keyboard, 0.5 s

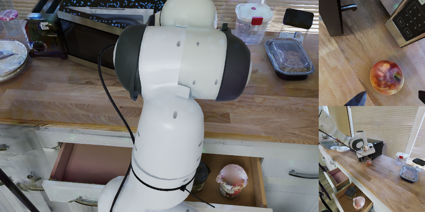R 93 729 907, 2 96 29, 59 -25 77, 83. Camera 833, 0 72 69, 100 0 0

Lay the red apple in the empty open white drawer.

> a14 f38 w19
